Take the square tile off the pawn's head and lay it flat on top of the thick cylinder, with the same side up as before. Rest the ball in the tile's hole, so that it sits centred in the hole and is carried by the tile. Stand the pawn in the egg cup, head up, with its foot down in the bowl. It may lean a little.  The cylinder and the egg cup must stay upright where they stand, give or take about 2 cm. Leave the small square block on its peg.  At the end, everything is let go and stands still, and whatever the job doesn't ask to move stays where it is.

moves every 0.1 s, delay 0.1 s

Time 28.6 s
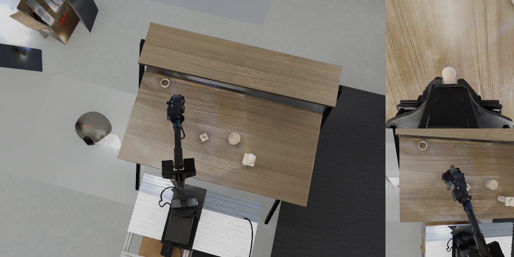C577 R484821335500600498461498408020

R560487474501503500490
R560487473
R561486475501503500490
R561484476502503499490
R560488476501503499490
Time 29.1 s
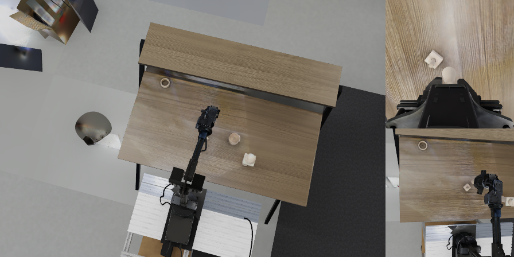C577 R515816323500600499461499408020

R559493476500503500490
R545503480500503500490
R532512485500503500490
R515516493
R505516498
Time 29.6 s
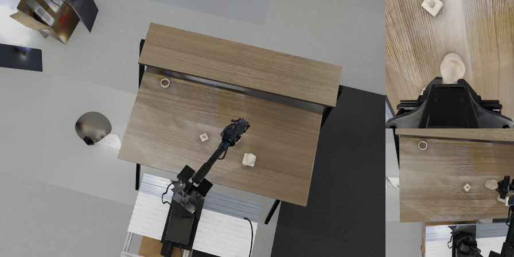C577 R537816312501600499458499409020

R501509500
R500504499
hold
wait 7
R499504503
R497509505501499500490
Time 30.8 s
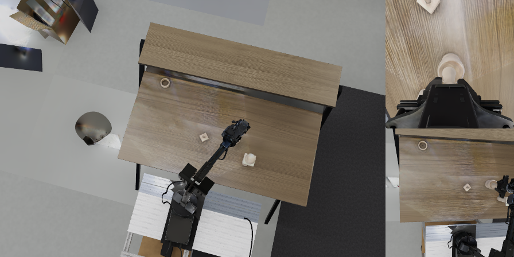C577 R538820313501600499458500409020

R497510503
R499508500
R499504500499499500515
R499503500499499500515
R499501500500499500511
